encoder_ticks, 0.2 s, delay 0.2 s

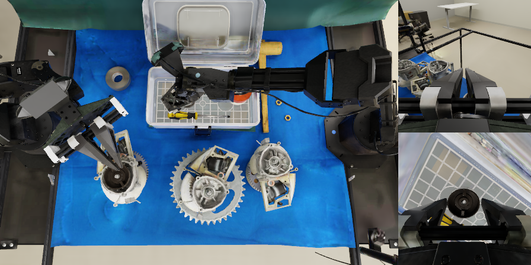R joints -9 36 -14 -9 61 50, 112 49 32, 17 10 -98, 57 -82 1, 62. L joints 15 -32 50 -88 64 105, -111 166 300, -76 -63 -16, -64 77 0, 0. Camera -156 9 784, 21 0 -98, 0 -100 0
1946,2458,1890,1946,2741,2617,62,2220,1686,2613,1043,2777,3244,0

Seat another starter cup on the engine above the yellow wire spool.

1947,2459,1886,1940,2744,2621,63,2215,1686,2609,1038,2786,3247,0
